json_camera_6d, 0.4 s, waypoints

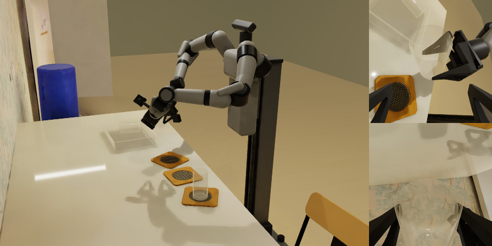R -121 -8 1931, -41 78 -47, 76 2 -65, 62. L -133 -36 1808, -10 10 99, 60 -79 14, 87. Camera 852, 0 -94 -34
{"right": {"position": [-0.121, -0.008, 1.931], "rotation": [0.498, 0.621, 0.605, 0.764, 0.016, -0.645], "gripper": 0.062}, "left": {"position": [-0.133, -0.036, 1.808], "rotation": [-0.793, -0.609, -0.014, 0.602, -0.786, 0.139], "gripper": 0.087}}

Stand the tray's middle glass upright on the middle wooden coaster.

{"right": {"position": [-0.120, -0.008, 1.929], "rotation": [0.495, 0.625, 0.604, 0.767, 0.012, -0.641], "gripper": 0.050}, "left": {"position": [-0.151, -0.038, 1.896], "rotation": [-0.797, -0.604, -0.008, 0.599, -0.792, 0.118], "gripper": 0.087}}
